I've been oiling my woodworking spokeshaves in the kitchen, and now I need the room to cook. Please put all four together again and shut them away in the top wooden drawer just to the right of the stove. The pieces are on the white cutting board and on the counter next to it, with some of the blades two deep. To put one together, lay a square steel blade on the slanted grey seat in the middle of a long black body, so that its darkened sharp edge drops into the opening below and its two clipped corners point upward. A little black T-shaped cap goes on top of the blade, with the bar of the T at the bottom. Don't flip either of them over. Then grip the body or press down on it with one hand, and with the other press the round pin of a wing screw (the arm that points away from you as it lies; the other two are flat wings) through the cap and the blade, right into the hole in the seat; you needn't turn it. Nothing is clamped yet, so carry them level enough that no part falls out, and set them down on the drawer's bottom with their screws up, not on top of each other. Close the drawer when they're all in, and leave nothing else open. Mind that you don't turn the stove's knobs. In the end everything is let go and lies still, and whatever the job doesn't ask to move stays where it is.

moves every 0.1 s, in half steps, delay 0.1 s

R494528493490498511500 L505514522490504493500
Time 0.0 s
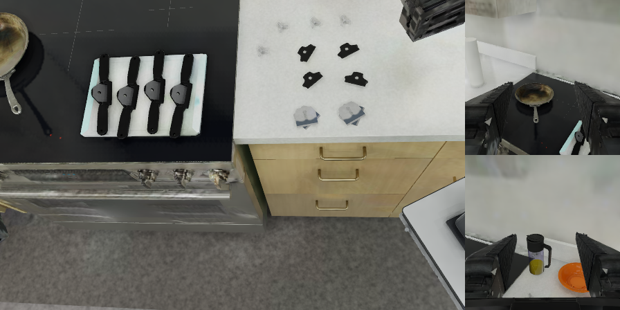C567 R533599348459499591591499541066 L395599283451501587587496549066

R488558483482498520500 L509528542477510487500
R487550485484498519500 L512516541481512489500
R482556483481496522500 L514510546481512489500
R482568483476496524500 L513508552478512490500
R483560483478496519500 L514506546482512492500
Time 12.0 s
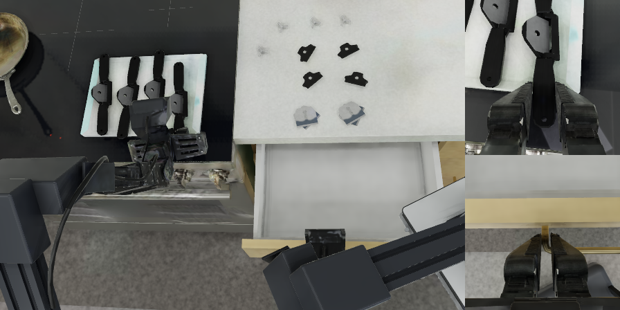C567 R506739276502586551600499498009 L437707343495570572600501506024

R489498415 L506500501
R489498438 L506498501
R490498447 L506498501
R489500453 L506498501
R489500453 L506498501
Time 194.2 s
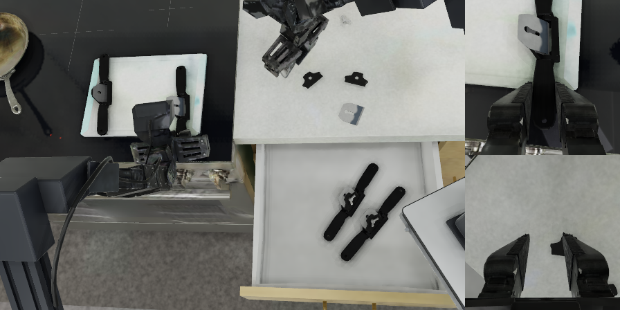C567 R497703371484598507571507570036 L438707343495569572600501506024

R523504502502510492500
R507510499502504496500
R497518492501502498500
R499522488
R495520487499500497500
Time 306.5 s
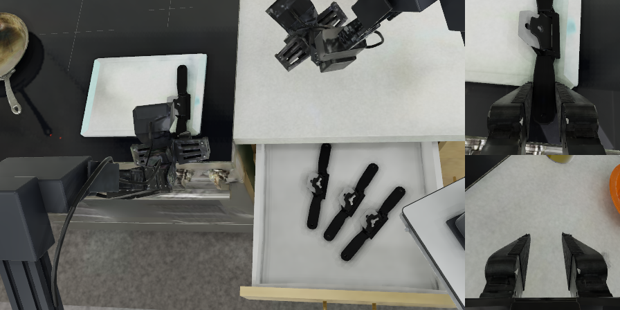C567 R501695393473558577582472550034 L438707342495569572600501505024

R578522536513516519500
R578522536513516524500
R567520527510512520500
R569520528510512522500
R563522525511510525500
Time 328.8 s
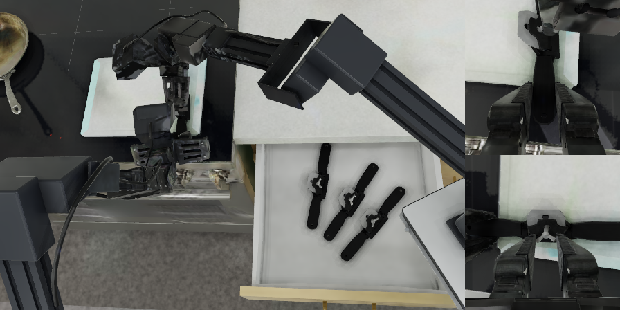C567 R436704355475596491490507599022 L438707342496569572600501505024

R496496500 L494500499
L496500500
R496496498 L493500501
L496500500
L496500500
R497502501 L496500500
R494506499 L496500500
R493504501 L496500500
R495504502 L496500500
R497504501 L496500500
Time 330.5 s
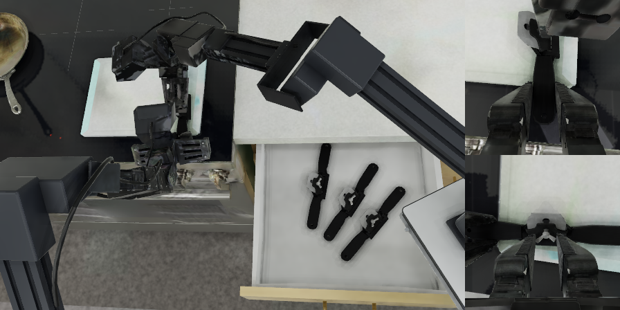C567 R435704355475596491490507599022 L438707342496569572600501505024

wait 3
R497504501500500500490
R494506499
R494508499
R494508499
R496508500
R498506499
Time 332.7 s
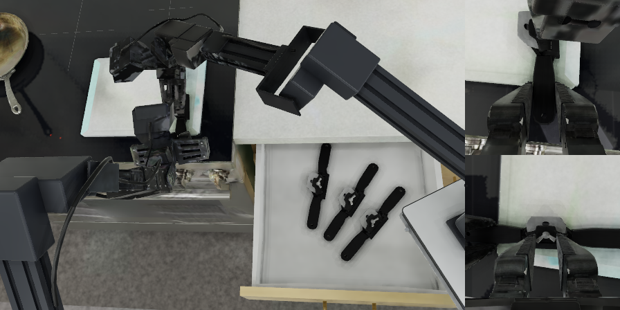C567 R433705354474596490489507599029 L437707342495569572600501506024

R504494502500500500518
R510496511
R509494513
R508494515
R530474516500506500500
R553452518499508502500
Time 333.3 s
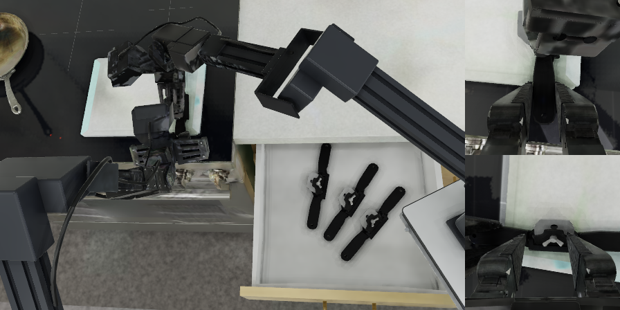C567 R434706352475596489489508599046 L437707342495569572600501506024

R566438524501510503500
R575434528499522506500
R589444531498534508500
R574458530498532508500
R579466525501534507500 L496500500501498498518
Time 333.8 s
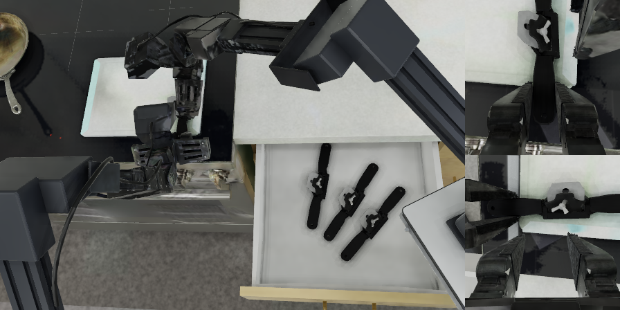C567 R445697350471595490501511599047 L438707342496569572600501505024

R586468518500538509500 L496500500501498498518
R570470521501530507500 L496500500500498500513
R575470524503534508500 L493500501
R587476516504540506500 L494500499
R571478518504530506500 L496500500
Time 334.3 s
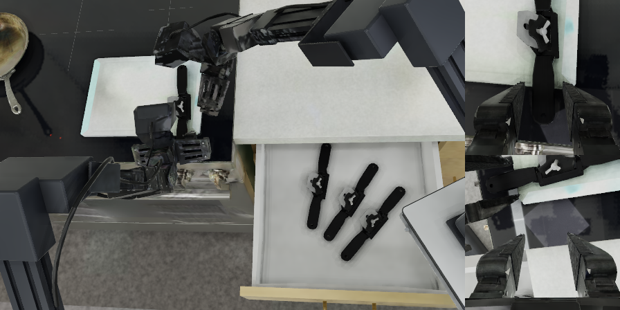C567 R458694348464593497522511597047 L438707342496569572600501505040

R577482518505532504500 L496500500
R588484514506538505500 L496500500
R574486517505530504500 L496500500
R577488516506532505500 L499494502485502493500
R590492511507538503500 L498488504473502487500
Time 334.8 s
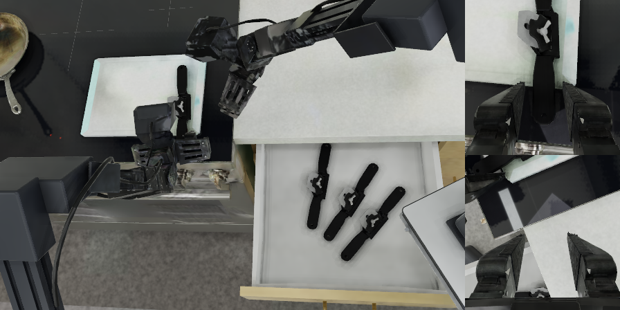C567 R468691347460592507541510591047 L439708340497572570600500505040

R575492515508530502500 L494478513480500491500
R580496513508532502500 L492472523479502493500
R591500507509536500500 L496474522472502494500
R578500508507530499500 L496474522480502495500
R582504509510530498500 L496474522478502499500
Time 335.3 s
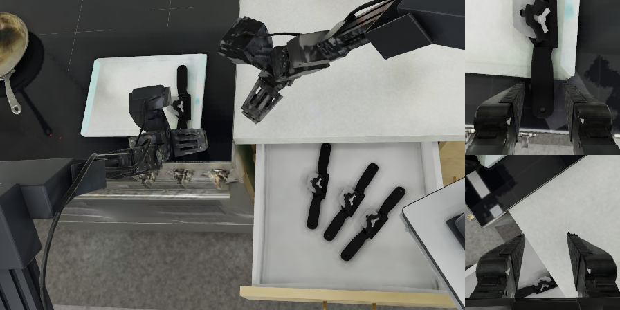C567 R481691346462590521559506580047 L439708340503586551600494504040

R592508505511534496500 L494474522475502502500
R583508506508530497500 L494474523480502504500
R586510505509530495500 L492474523479502508500
R587512503510528493500 L493478521478502510500
R587512503510528493500 L497484516478502510500
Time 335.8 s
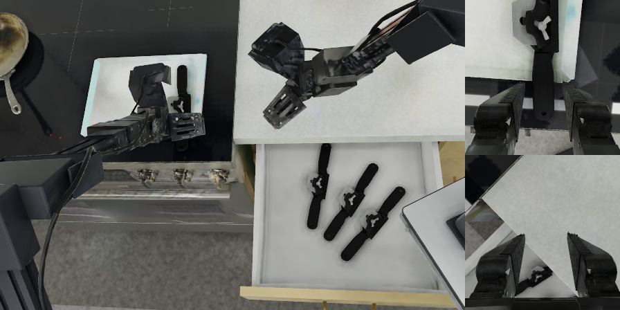C567 R494692346468588535573500568047 L437705342501594534600497504040

R565508504507520494500 L503490512487502505500
R558508503505516494500 L507498510494502504500
R557510500505516494500 L506502511
R557510500505514494500 L506502511
R551510499505512494500 L506500511
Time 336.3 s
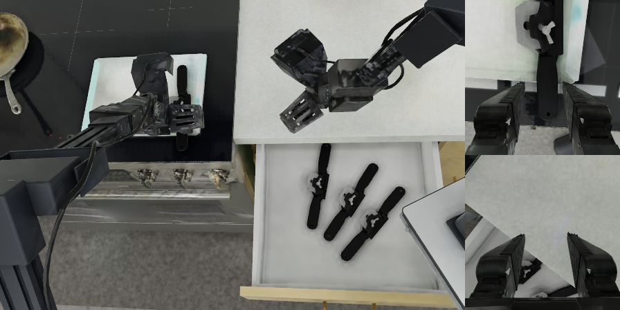C567 R502694346474587543581495559047 L437706342499596527600500504040

R547510498503510495500 L506500511500500500500
R544510496501510494500 L508498512
R544512496501510494500 L505498513
R542512495501510494500 L506498511
R543512493501508494500 L506498511
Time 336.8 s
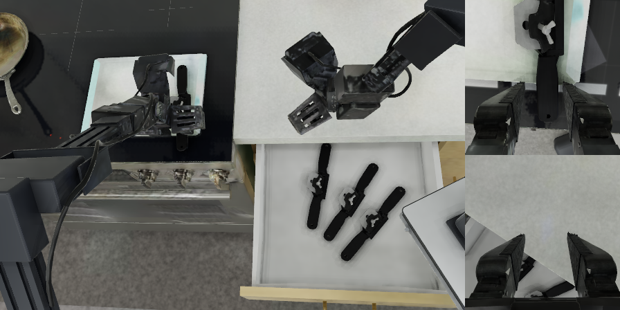C567 R506694346478585547584492554047 L437708342499597526600500504040

R536512495501506494500 L506496511
R531510495498504495500 L505494513
R529512496498502495500 L505494513
R529512496496502494500 L505494513
R527512495496502494500 L505494509
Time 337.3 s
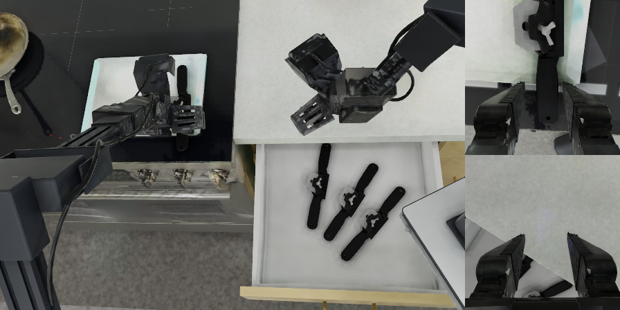C567 R507694346479585549585491552047 L437708343499596526600500504040

R529512496496504494500 L505498504
R523508498 L504498502
R518506499
R511504501
R504502500
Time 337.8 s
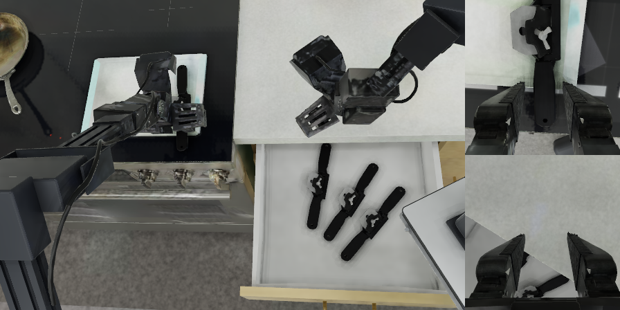C567 R510695345482586548585490552047 L438707344499596527600500503040

hold
hold
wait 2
R471494504494488504500 L501496498510500498500
R442488511488478508500 L502490496521500492500
R431482516489476510500 L500486496524500491500
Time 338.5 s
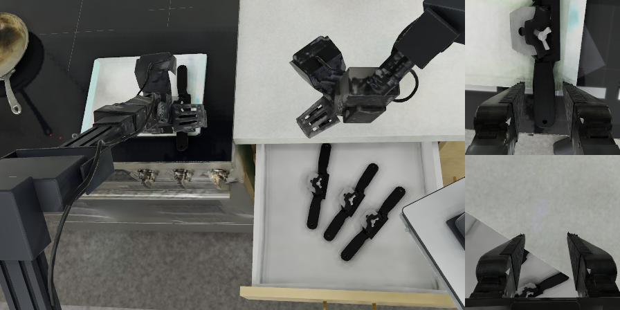C567 R507696344479588542582493556047 L439708344501595531600498503040

R417474521490474511500 L495482497529496494500
R412472523490470511500 L492480498534494494500
R420474520491472509500 L488484497529496496500
R422478521490470507500 L488484497530498501500
R417480523491466505500 L486486496533496504500
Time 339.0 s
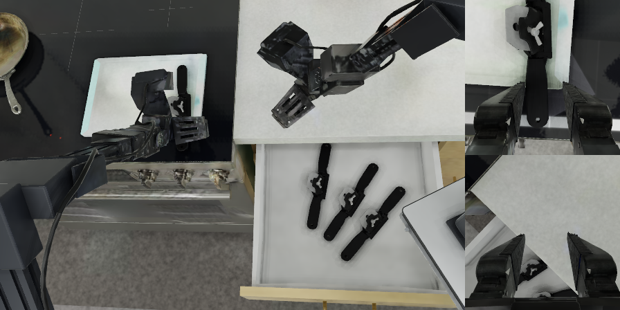C567 R493693346467590528569503572047 L440707343504587550600494502040

R428482522493472506500 L485486495530490503500
R425482520494470504500 L487486494531490505500
R417482523493466501500 L494486493533494511500
R429484520495472502500 L497492492526498510500
R426486516496470500500 L501510489515498507500
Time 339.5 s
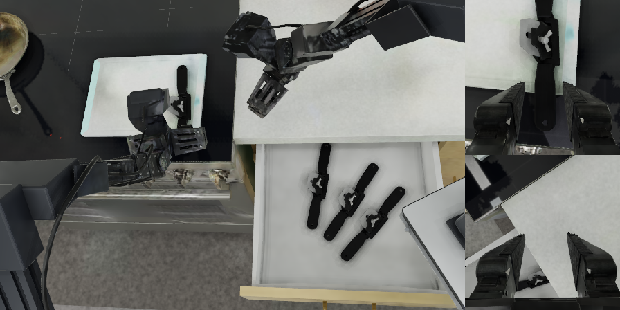C567 R479692349463592512551509586047 L438703344497571570600499505040

R415486518496464498500 L495530482506498505500
R428486513498470499500 L497528483
R422486510500468500500 L497520483
R414488515501462498500 L498514486
R424484511500470500500 L499512484
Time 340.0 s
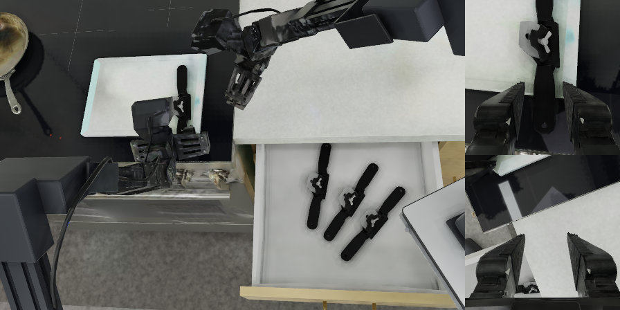C567 R467693352464593500531512594047 L438706344495568573600500506040

R421486509501468498500 L499512484
R414488515503464497500 L499512484
R424486511505470498500 L499508488
R421486509505468498500 L497506492497500501471
R416484514507466499500 L497502497500500500471
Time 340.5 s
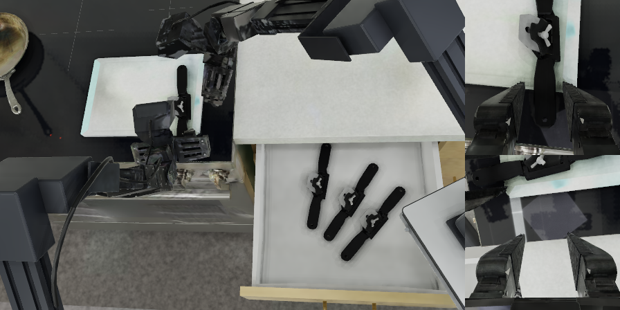C567 R455695354470595492510511599047 L438707342495569572600501506029

R422484512507470499500 L498502499500500500483
R430490503506478501500 L500502500500500500489
R441494499505484503500 L498502499498500499489
R447494495506488505500 L498502499498500499489
R452490495506490505500
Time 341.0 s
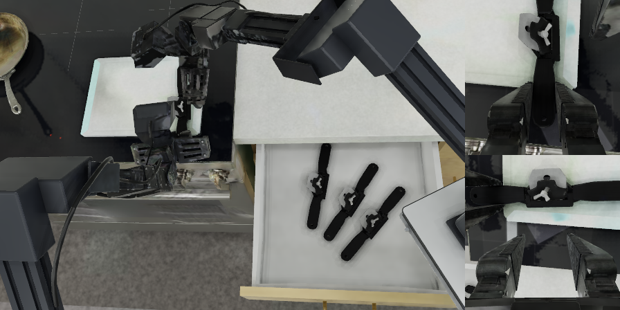C567 R445700355475596489496510599047 L438707342495569572600501506024

R456486495506492505500
R460482497505492504500
R460480497504494506500
R461480498504494506500
R461480499506494507500
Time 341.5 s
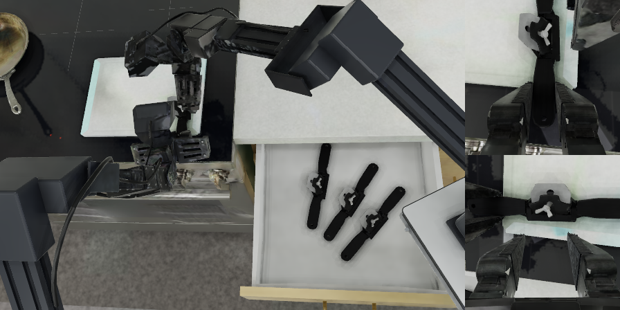C567 R442703354476597489492510599047 L438707342495569572600501506024

R463478498506494505500
R466472497506496507500
R470470497504496506500
R473468501504498506500
R473468501504498506500
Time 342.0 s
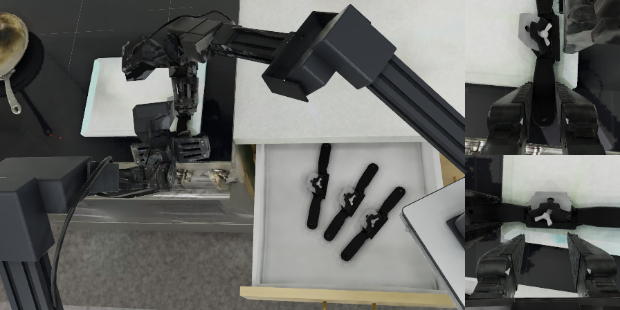C567 R441704354477597489490509599047 L438707342496569572600501505024

R474470499504498506500
R474468499504498506500
R478472499504498506500
R483478499
R489480504
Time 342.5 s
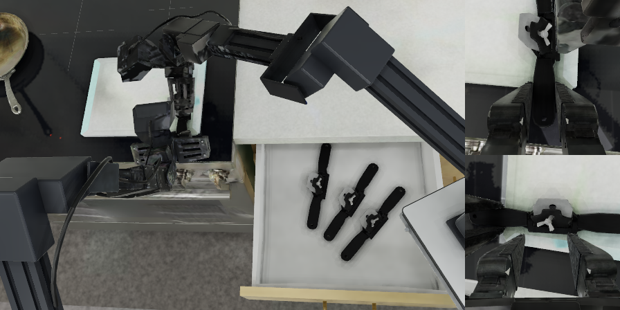C567 R439703353476597489489508599047 L438707342496569572600501505024

R490480507
R494486504
R497490503
R497496501
hold
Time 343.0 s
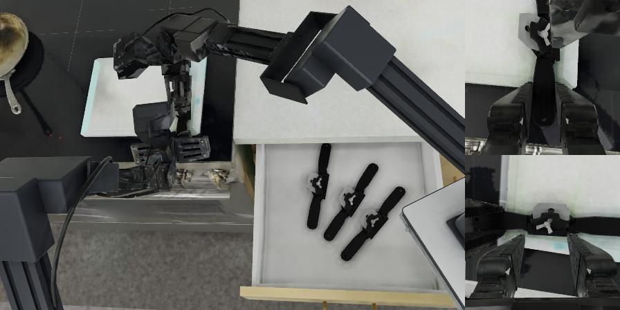C567 R437701354475596490489507599047 L438707342496569572600501505024

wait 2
R497508501
R495516502
R495522502
R501536498
R503540495
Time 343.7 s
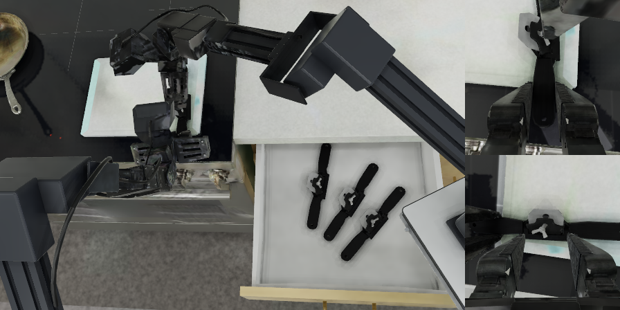C567 R435700355472596492489505599047 L438707342496569572600501505024

R505544494495500496500
R503542493495500496500
R503542493
R505536494
R508532493
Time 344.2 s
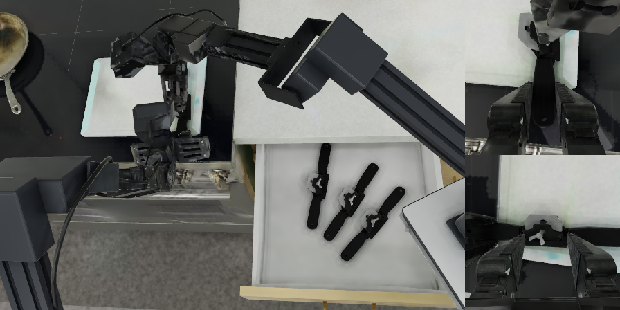C567 R434703356472596491490506599047 L438707342496569572600501505024

R509528491
R510528492
R510528492
R510528492
R508520493
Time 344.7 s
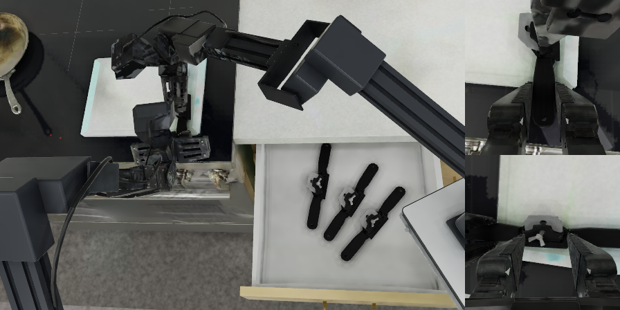C567 R435705355473596491490507599047 L438707342496569572600501505024

R504514495
R503508497
R501504498
hold
hold
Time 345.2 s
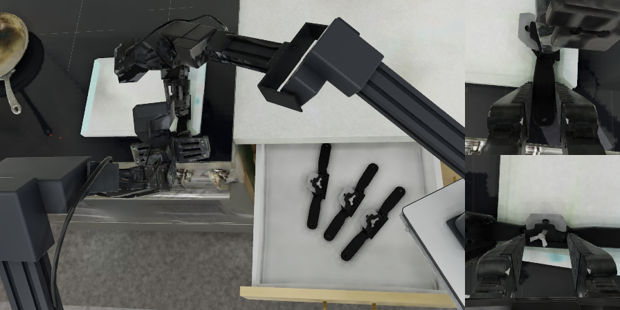C567 R435706355474596490490508599047 L438707342496569572600501505024

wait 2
R500500500500500500484
R499498502502500501484
R500500500500500500490
R502502496
hold
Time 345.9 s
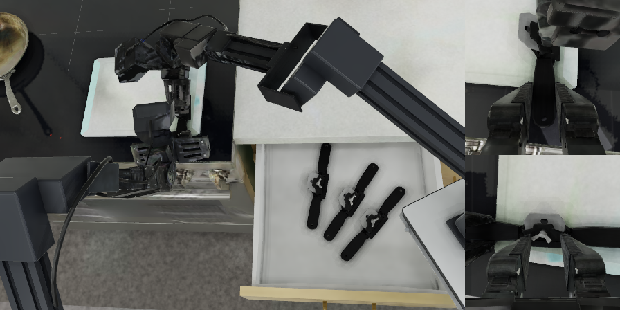C567 R435706355474596491490507599032 L438707342496569572600501506024

hold
R502502496
R502500496
R503496499
R503494499500500500493
R503494499500500500493
R503494499500500500495
R502494501
R501494503
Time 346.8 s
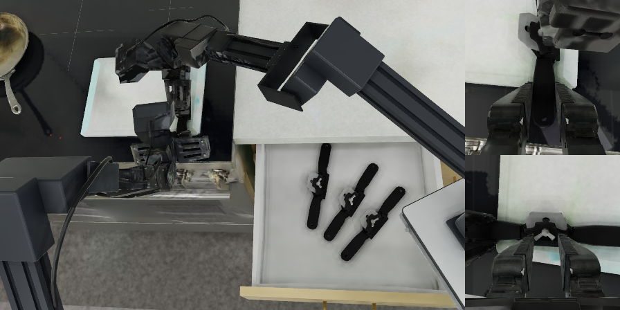C567 R436706355474596490490508599025 L438707342496569572600501506024

R498492504
R498492504
R498492504
R498492504
R499492502
R499494502
R498494504
R498494504
R498494504
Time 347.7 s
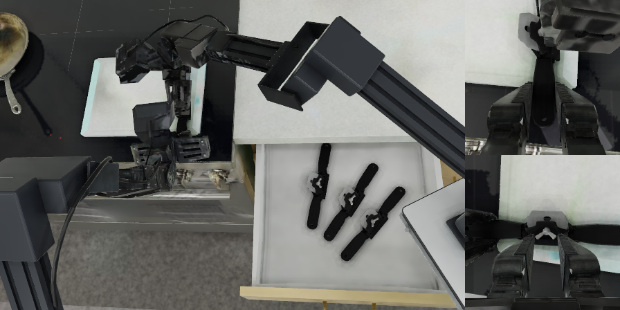C567 R436706355474596490490508599025 L438707342496569572600501506024

R498496504
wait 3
R497500501
R492500503
R493500501
R496506500
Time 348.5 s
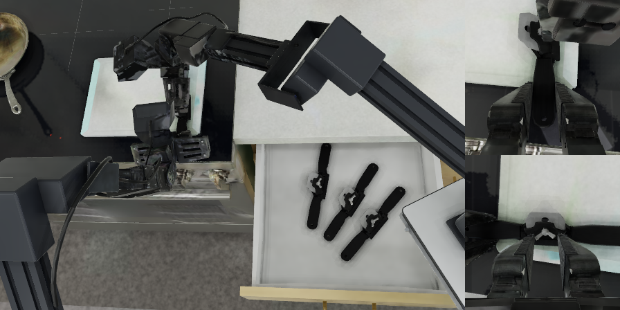C567 R435704355474596491489507599025 L438707342496569572600501506024

R500512496499500497494
R500512496499500497494
R500514496
R500514496
R500514496
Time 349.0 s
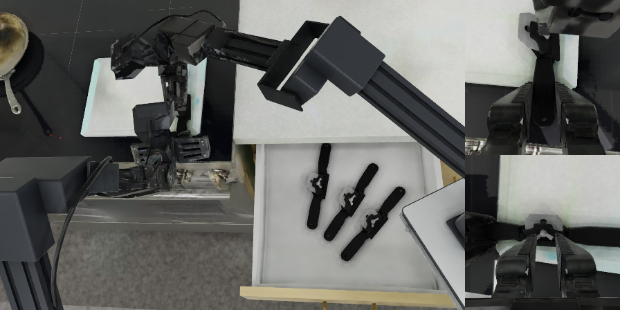C567 R435704355474596491489506599020 L438707342496569572600501506024

R502510496
R499510497
R496510498
R498508499
hold
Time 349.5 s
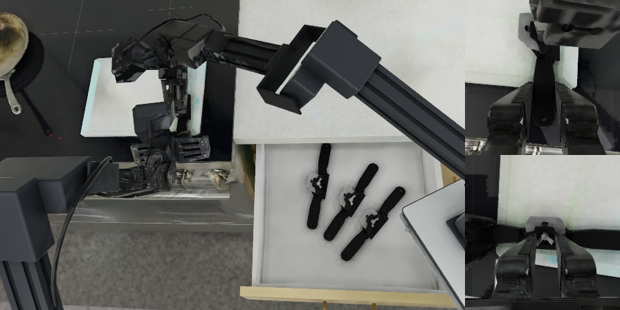C567 R434706355475596490489507599020 L438707342496569572600501506024

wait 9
R503490499
R505480498
R512474499
R519470498
R513468501
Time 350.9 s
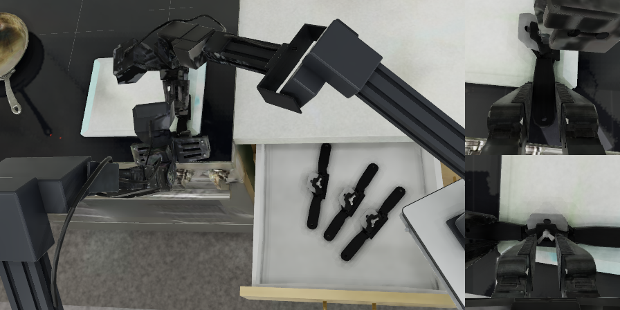C567 R436706354476597490490508599020 L438707342496569572600501506024

R505470509
R502474510503500503479
R502478510501500503479
R499476511501500503492
R499476511
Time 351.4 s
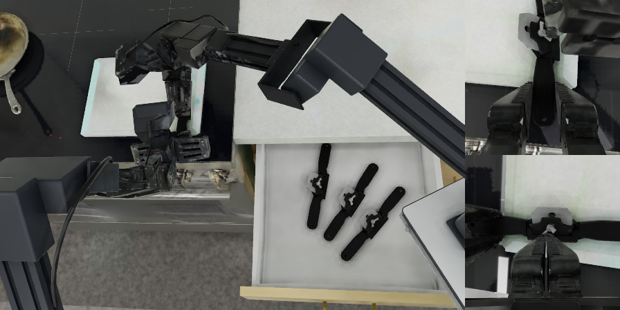C567 R437705353476596490490508599000 L438707342496569572600501506024

R498480508
R501488507
R499500506
R498510504
R496514500
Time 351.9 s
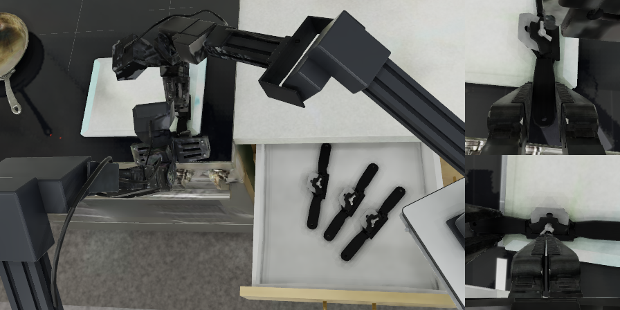C567 R436702354475596490489507599000 L438707342496569572600501506024

R495512502
R498516499
R501520498
R502520496
R502520496
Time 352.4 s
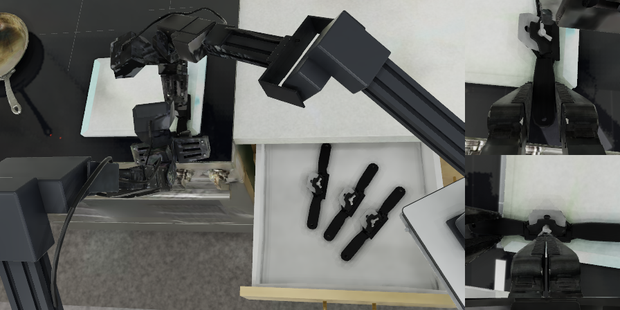C567 R436702355474596490489507599000 L438707342496569572600501506024

R502516496
R499508497
hold
hold
hold
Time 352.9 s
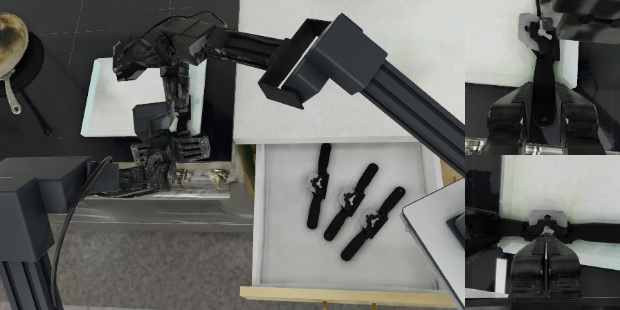C567 R436703354475596490489507599000 L438707342496569572600501506024

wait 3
R497504501
R494508499
R493512501
R491512500
R493508497
R500508496
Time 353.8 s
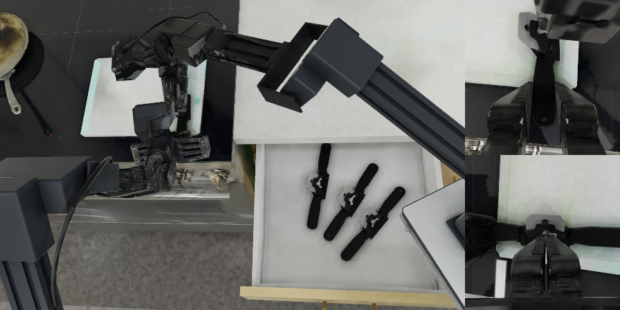C567 R434705355474596490490507599000 L438707342495569572600501506024

R501508494
R500506496
R501508494
R501506494
R501506494
R501506494
R500506496
R501506494
R501506494
R501506494
R502506496
R503502497
R503496497
R505492498
R507488499
R516472499
R524454500
R547444500498512504500
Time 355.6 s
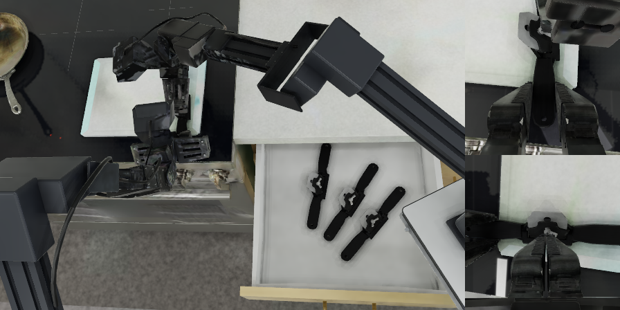C567 R437705354477597489489509599000 L438707342496569572600501506024

R560432504498524510500
R552442511499524511500
R562450513498530510500 L500500500500500500518
R571454509498536510500 L498500499500500500518
R558458507498530510500 L500500500502500501513
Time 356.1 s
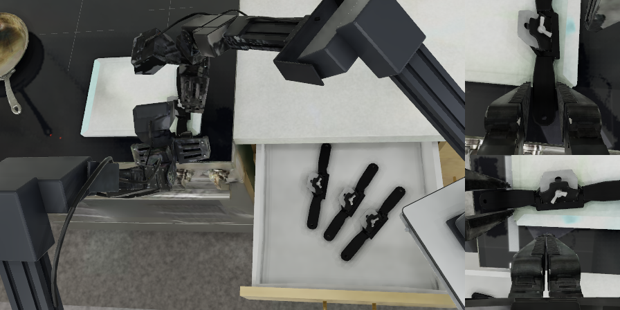C567 R449698351471595491506511599000 L438708342496570571600501505039

R562458509502532510500 L501496503
R574464501502536510500 L499496502
R558466507502530510500 L499496502
R563470507505532509500
R573472503505538509500 L501496503
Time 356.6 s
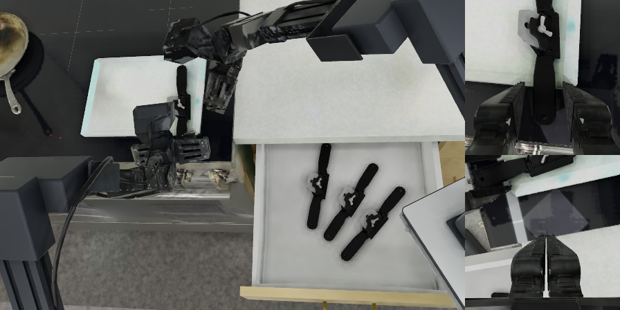C567 R461694350464593499526511596000 L438707342495569572600501506040

R560476504506530507500
R565478506506532507500 L501492503487502494500
R579484501506536507500 L503486503474502490500
R565484504506530505500 L499478511478502490500
R569488503507532503500 L496470522479500493500
